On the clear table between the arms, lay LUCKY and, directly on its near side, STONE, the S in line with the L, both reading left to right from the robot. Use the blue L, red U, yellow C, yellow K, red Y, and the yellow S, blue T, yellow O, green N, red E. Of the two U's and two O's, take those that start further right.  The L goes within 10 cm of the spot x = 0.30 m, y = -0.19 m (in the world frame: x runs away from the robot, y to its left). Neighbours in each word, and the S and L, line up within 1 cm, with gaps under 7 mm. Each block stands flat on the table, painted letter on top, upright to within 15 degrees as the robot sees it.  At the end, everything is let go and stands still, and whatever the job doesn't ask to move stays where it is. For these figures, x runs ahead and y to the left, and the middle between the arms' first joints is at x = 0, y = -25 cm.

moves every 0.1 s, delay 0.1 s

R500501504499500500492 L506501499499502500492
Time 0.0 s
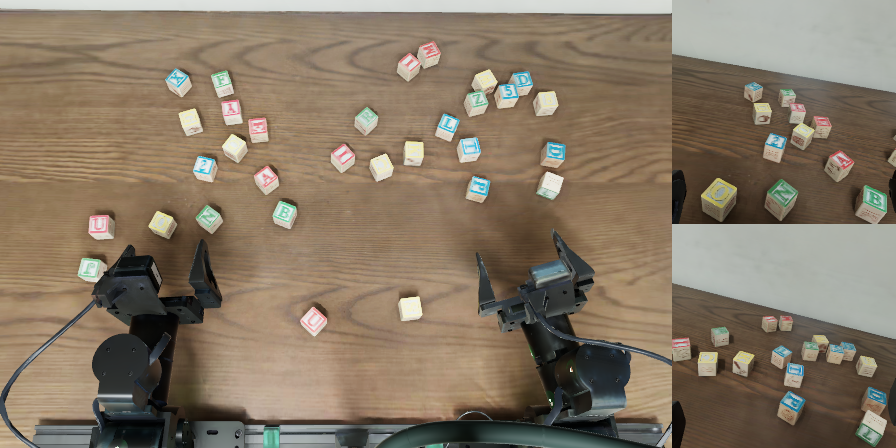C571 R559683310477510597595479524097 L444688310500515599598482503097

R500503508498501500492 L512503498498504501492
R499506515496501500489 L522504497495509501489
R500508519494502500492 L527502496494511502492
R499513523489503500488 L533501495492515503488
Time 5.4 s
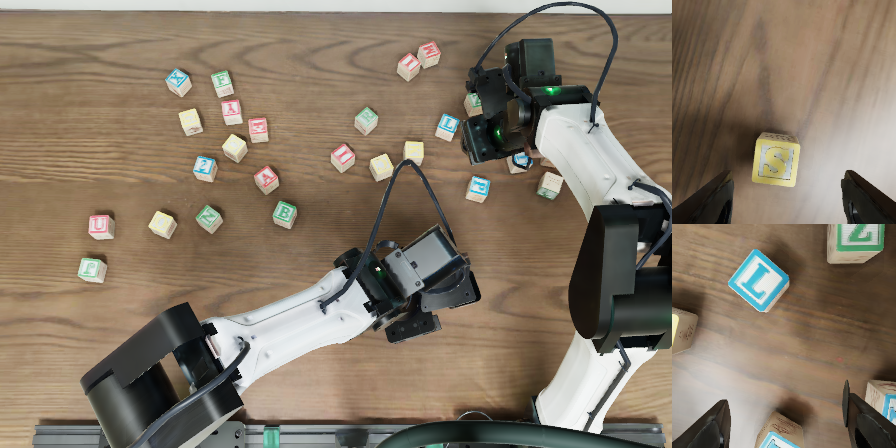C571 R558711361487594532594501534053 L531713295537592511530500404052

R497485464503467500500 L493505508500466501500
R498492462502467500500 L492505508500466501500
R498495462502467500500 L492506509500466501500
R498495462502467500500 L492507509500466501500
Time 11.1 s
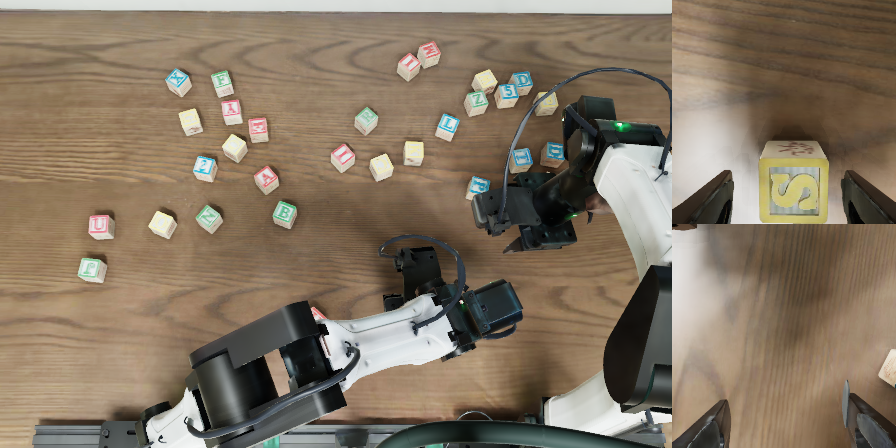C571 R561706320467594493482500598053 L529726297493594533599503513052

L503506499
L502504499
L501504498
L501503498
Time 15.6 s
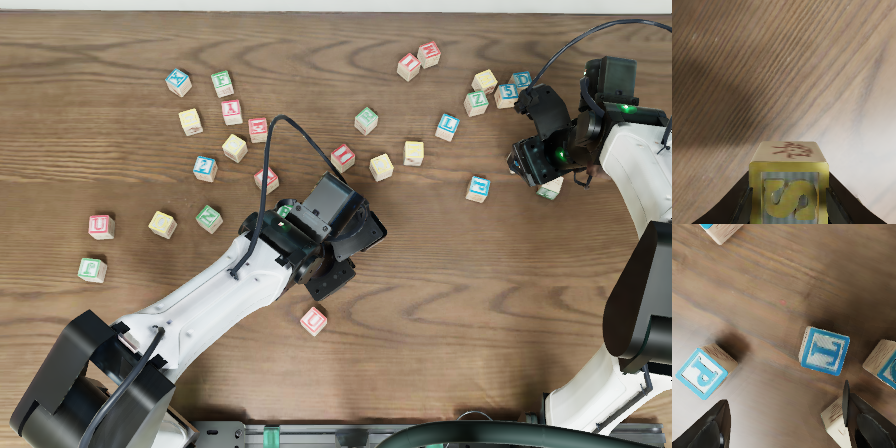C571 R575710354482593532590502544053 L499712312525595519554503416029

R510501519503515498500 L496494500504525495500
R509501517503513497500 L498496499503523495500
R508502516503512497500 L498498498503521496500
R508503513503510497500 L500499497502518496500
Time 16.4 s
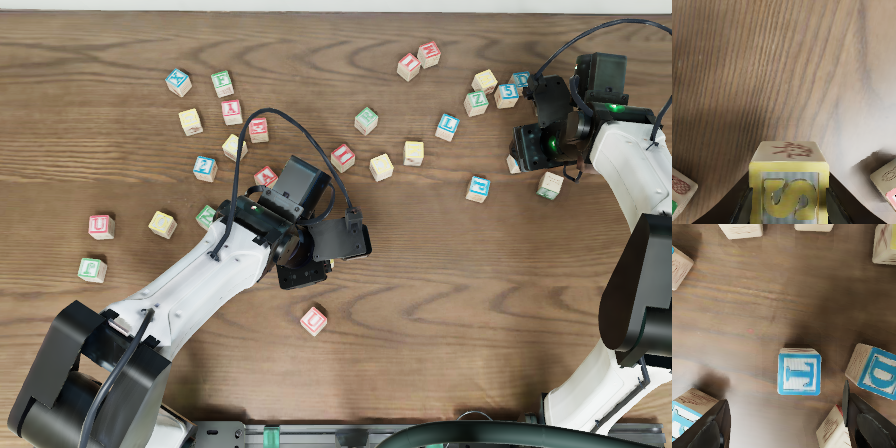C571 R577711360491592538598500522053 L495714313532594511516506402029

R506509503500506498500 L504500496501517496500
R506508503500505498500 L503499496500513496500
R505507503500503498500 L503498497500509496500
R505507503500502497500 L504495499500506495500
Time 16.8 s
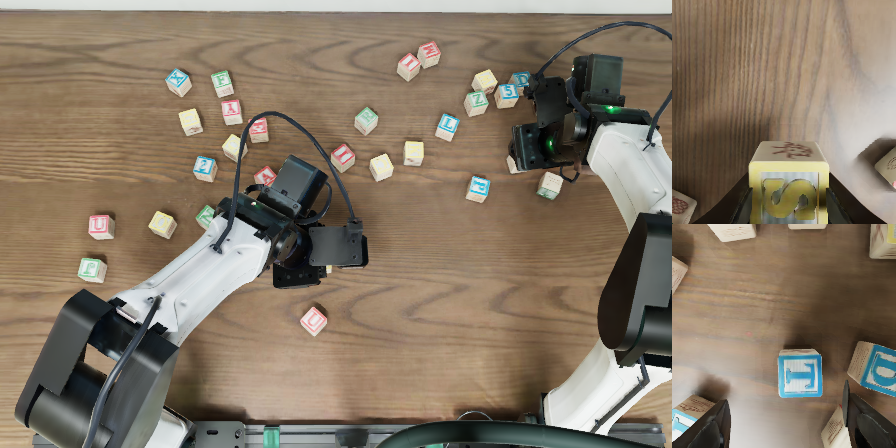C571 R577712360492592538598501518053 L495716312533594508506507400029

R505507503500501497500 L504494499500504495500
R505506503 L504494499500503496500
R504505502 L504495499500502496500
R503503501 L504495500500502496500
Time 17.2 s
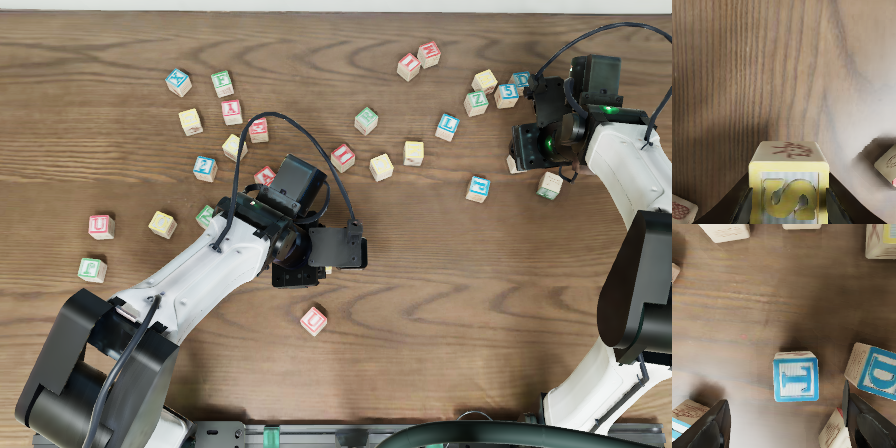C571 R577713360493592538598500518053 L495716312535594507503507400029

R502501501 L503495500500501497500
L502496501
L501496501
L501497501
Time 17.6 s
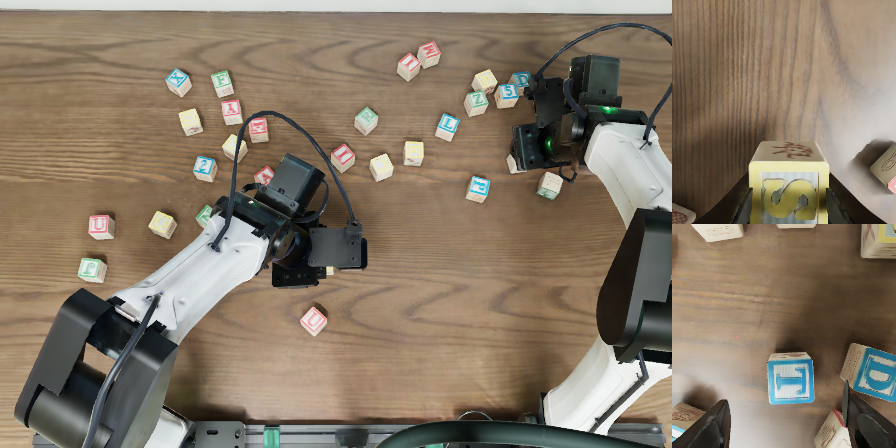C571 R578713360495592538599499517053 L496715312537593506502506400029

L500497502
L500497501
L500497501
L500497501
L500497501
L500498501
L500498501
hold
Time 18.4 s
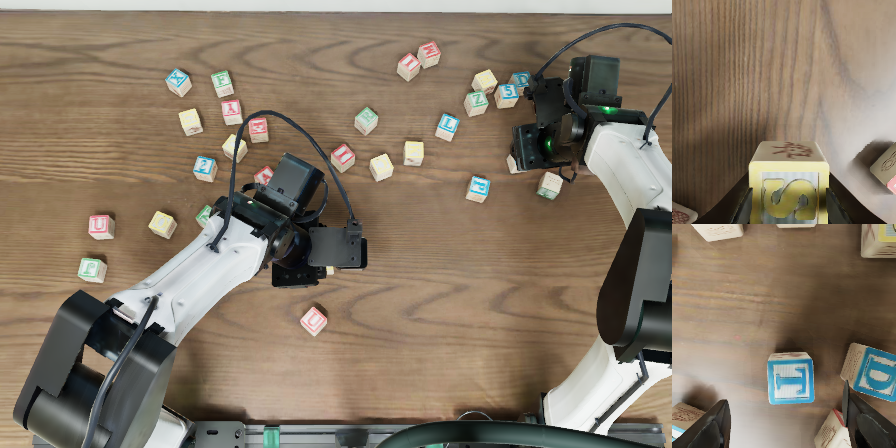C571 R578713360495592538599499517053 L496715312537592506502506400029

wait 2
R501504501 L500504502
R502509502 L499508502499500501500
R503516502498500500500 L499515503498501502500
R503520501497499500500 L498521503497501503500
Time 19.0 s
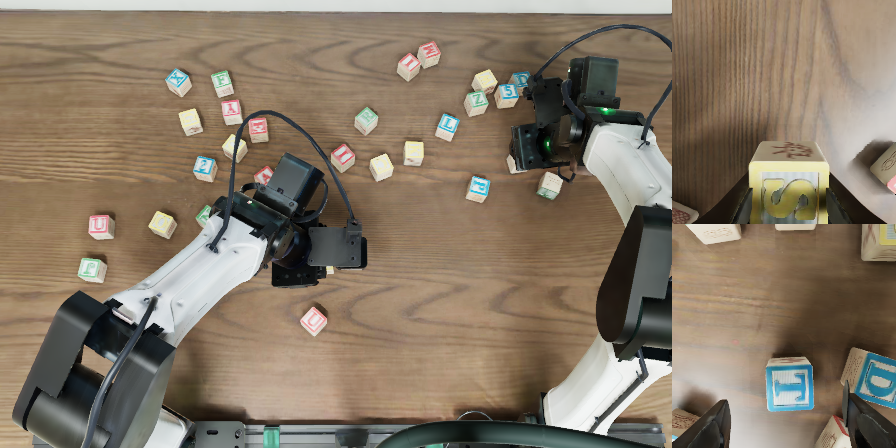C571 R578715361495592538599498517053 L496715312538592506502506400029

R503515501 L499521502497501503500
R503511501498500500500 L499521501496501503500
R503509501 L499519502497501503500
R503510501499500500500 L499520502497501503500
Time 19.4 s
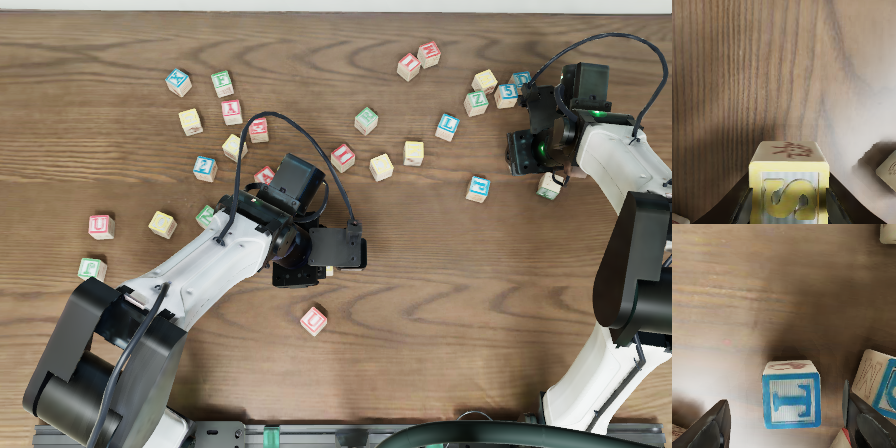C571 R578721361494593535598499518053 L495718312536593504501503400029

R503507501 L500516503
R503506500 L500515503
R503507500499500500500 L500515502498500502500
R503508499 L499517501497500502500
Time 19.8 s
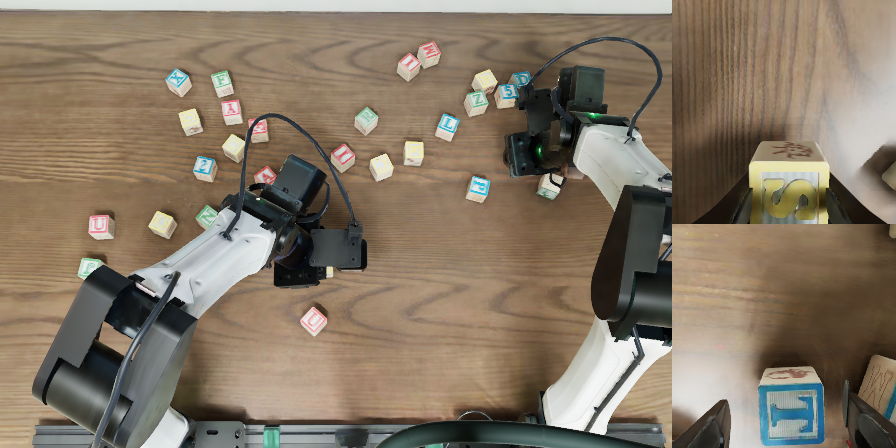C571 R578724361494594534598500518053 L496721312535594502501502400029

R503507499498500499500 L499517501497500502500
R503506500 L499516501498500502500
R503503500 L499513501
R503501501 L499512500
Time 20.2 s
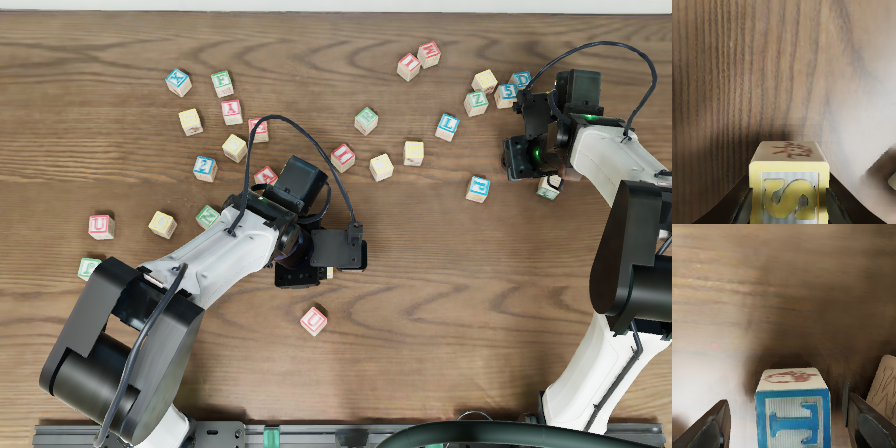C571 R578727361494594532598500517053 L496723312535594502501501400029

R503498502 L499512500
R503498502 L499512500
R503498502 L498512500
R503498502 L499511500
R502498502 L498509499
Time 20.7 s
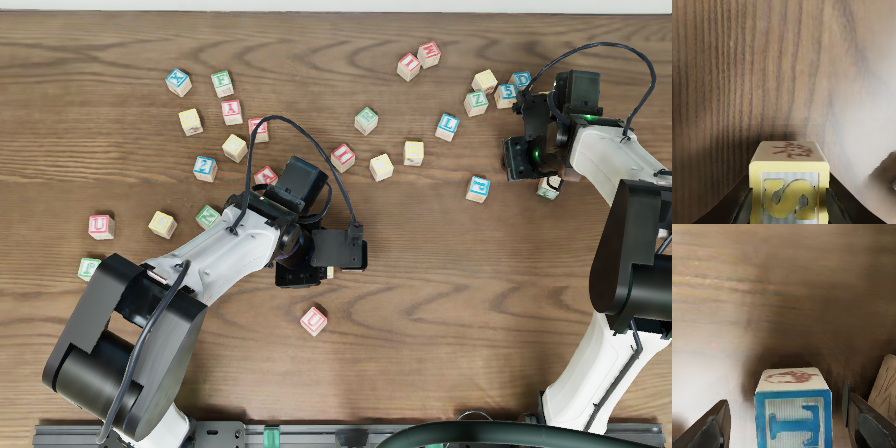C571 R578727361494594532598500518053 L496724312534594501501501400029

R502498502 L499505500
R501498502 L499502500
R501498502 L499502500
R500498502
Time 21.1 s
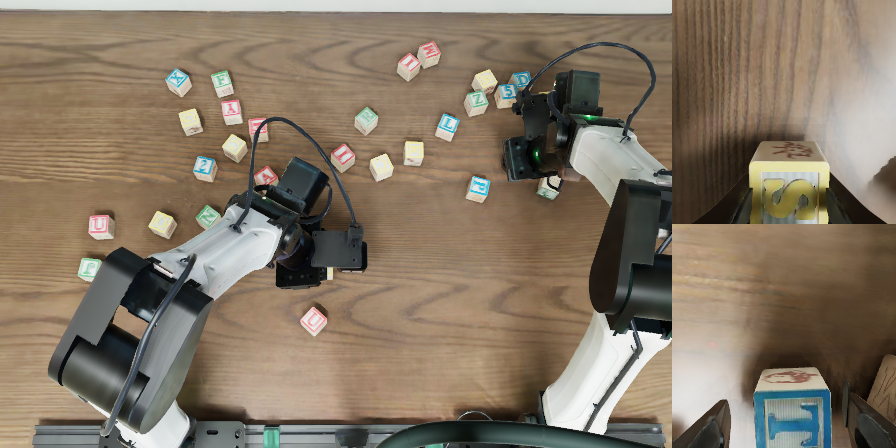C571 R578727361494594532598500518053 L495726312534594500501500400029

R500498502
R500498502
R500498502
R500498502
R500498502
R500498502
R501499501
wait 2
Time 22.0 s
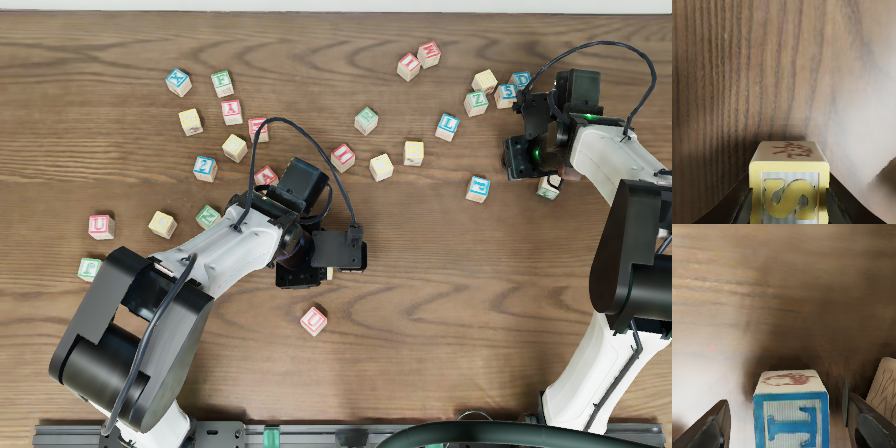C571 R578727361494594533598500518053 L495726312533594500501500400029

hold
R500500500500500501474 L500502499
R500500500500500501474 L500503499
R499500501500500500484 L499503499499500500508
R500500500500500500493 L499503498
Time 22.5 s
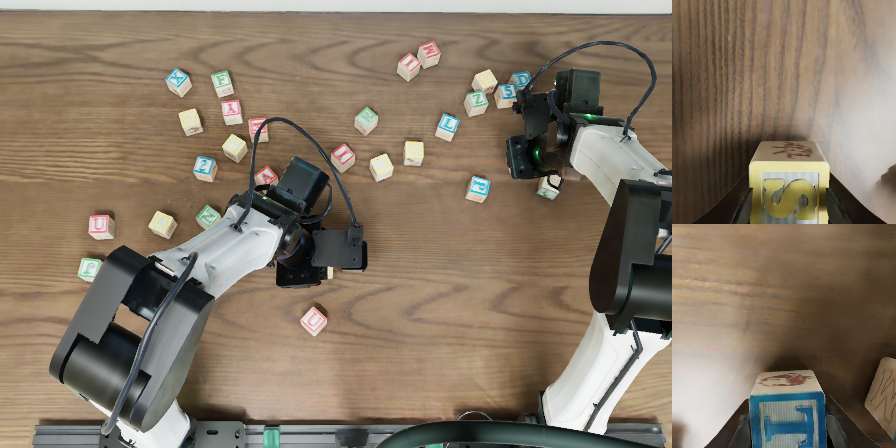C571 R578727361494594533598500518030 L496726313534594501501500400030

R500495501501500500494 L499503498498500501514
R500489502502500500494 L499501498499500500511
R500479503504500500504 L500495500500500499505
R500469504506500499500 L501488501502500498500
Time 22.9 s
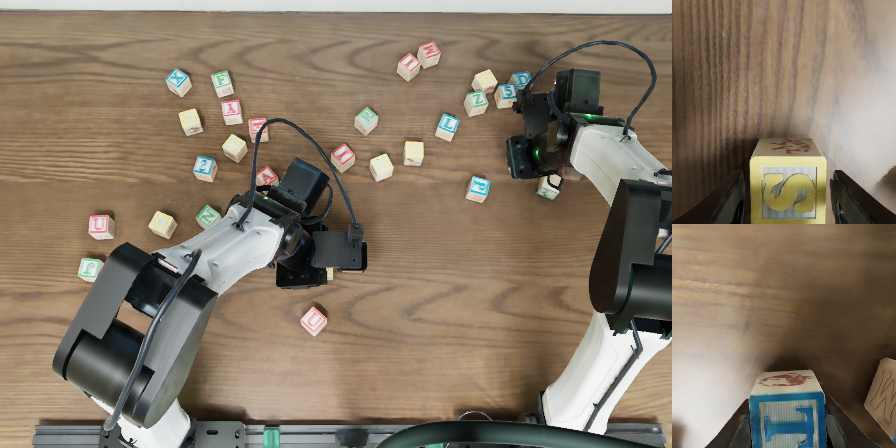C571 R578726361494594533598500518030 L495727313533594500501499400041

R500458503508500499500 L502478502505500497500
R501448505511500499500 L503468503507500496500
R493449500509498499500 L503458503509500495500
R486456493506497499500 L502456502510500494500
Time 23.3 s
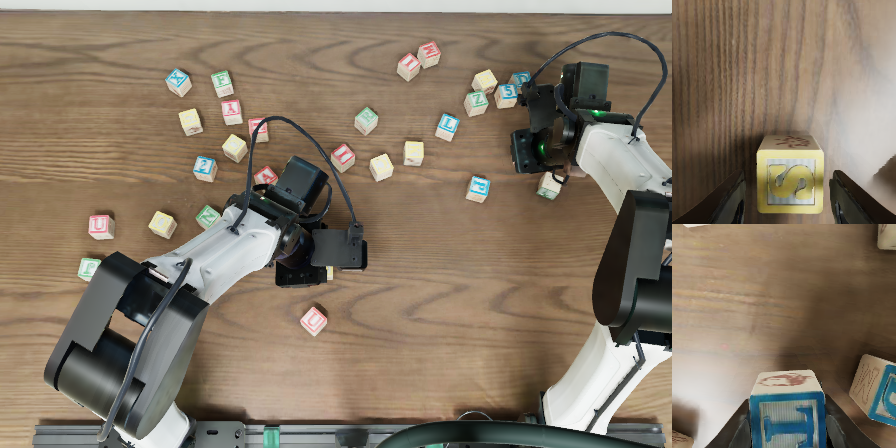C571 R578717362495592538598498518030 L496721313535594504501504400041

R476468485504494499500 L497465509508499496500
R467476481504491499500 L492474514504498497500
R460486472502487500500 L486484521502496499500
R460493469500485500500 L486486527502494498500
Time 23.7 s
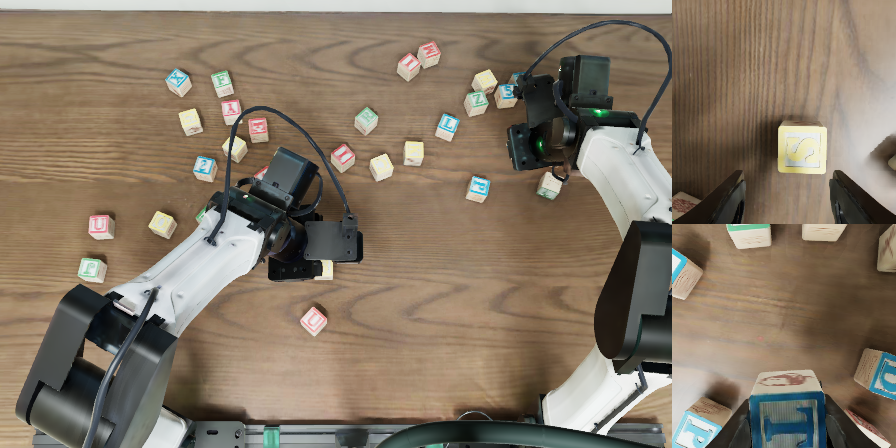C571 R572710359494591540597497523030 L493715315537593509503508400041

R461495469500482500500 L485490528501492498505
R459494469500479500500 L484494527499489499505
R457494469501477501500 L484495526498487499505
R456494468500477502500 L484495527498484499500
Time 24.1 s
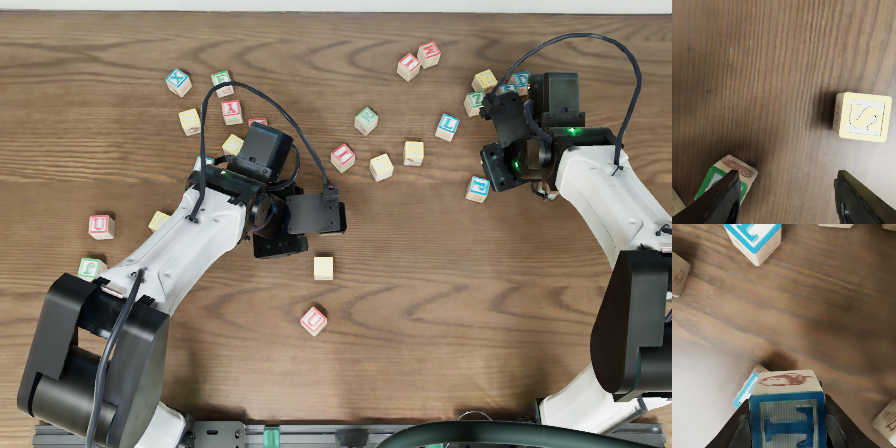C571 R559710351488592538590495542030 L487713325536592514514510401046

R457496466500477502500 L483495528498482499500
R457496465500476502500 L482496528498481499500
R457496465499476502500 L481496529498480499500
R458496465499476501500 L481496529498480499500
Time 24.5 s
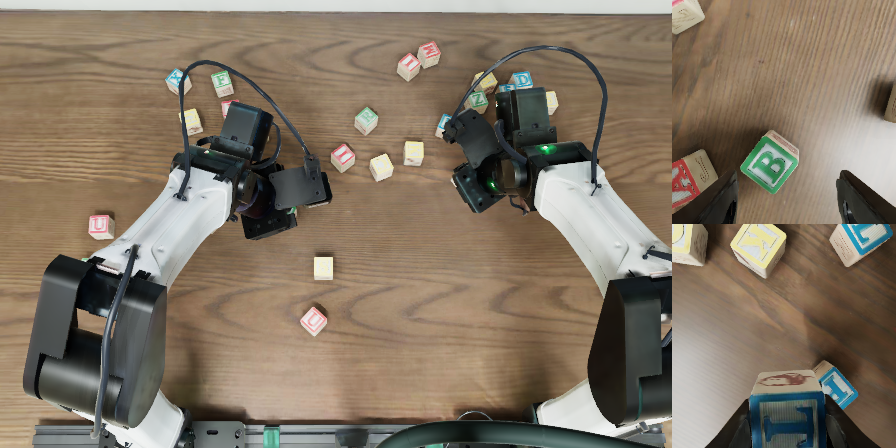C571 R547709343480592534578494562030 L481713334534592518530508405047

R458497465500477502500 L481495530498479499500
R459497463500477502500 L481495530498479499500
R460497463499477502500 L480496529498479499500
R460497464499477502500 L480496528498479499500
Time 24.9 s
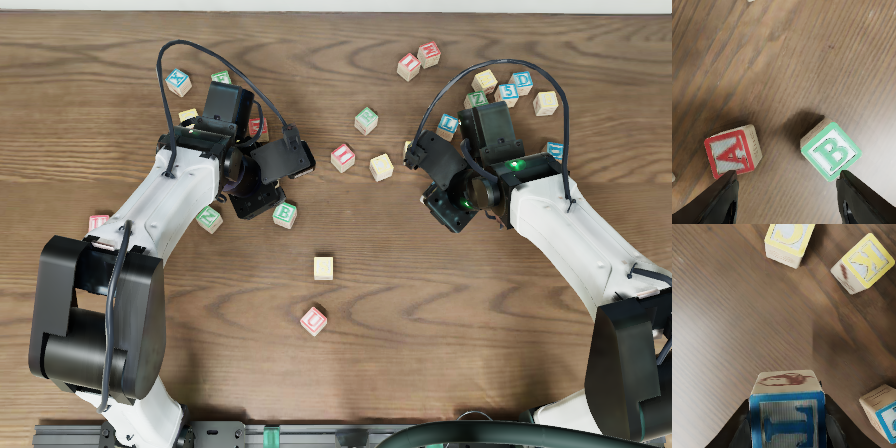C571 R536709336474592529564494577030 L475713342531592523546507411047

R461498464499477501500 L479497528498479499500
R461498462499477501500 L479496529498479499500
R462497462499477501500 L479497529497479499500
R463497463499477502500 L479497528497479499500
